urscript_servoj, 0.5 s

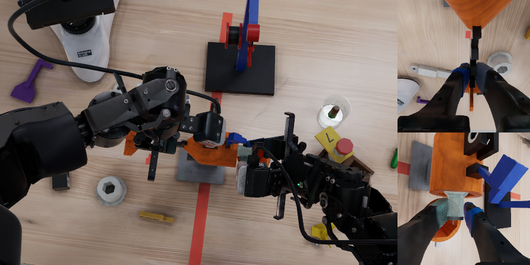R joints 20 42 -52 79 -20 24 11, 299 -65 106, 41 65 -64, 83 4 56, 18. L joints -56 -19 81 69 -48 -36 79, 298 83 106, 0 12 -99, -100 -1 0, 6. Camera 56 -18 910, 31 4 -95, 12 -99 0
servoj([0.3444, 0.7275, -0.8989, 1.3757, -0.3556, 0.4149, 0.1915]) # right
rq_move(206) # right
servoj([-0.9827, -0.3232, 1.4215, 1.2106, -0.8451, -0.6255, 1.3770]) # left
rq_move(239) # left

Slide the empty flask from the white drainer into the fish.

servoj([0.3423, 0.7267, -0.8942, 1.3799, -0.3505, 0.4178, 0.1768]) # right
rq_move(177) # right
servoj([-0.9820, -0.3210, 1.4229, 1.2101, -0.8436, -0.6212, 1.3662]) # left
rq_move(255) # left
